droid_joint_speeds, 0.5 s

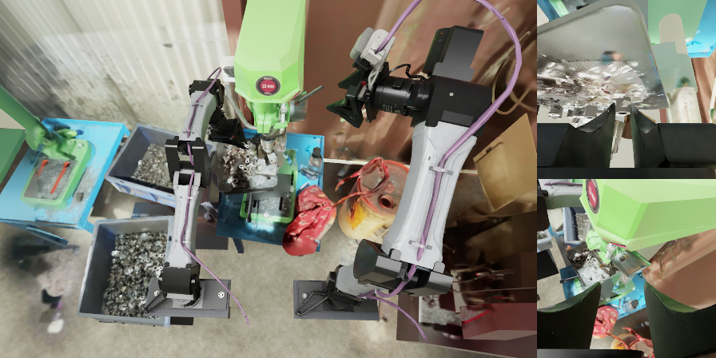R joints -16 87 117 -74 -65 -60, 330 -147 422, 54 79 -30, 84 -46 30, 52. L joints -3 159 154 -88 18 -80, 490 87 26, -8 -30 -95, 97 -23 -1, 17. Camera -82 -18 831, 48 1 -88, 2 -100 0

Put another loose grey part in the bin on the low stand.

[0.00, 0.00, 0.00, 0.00, 0.00, 0.00, 0.40, 0.01, -0.06, -0.10, 0.05, 0.02, 0.00, 0.91]
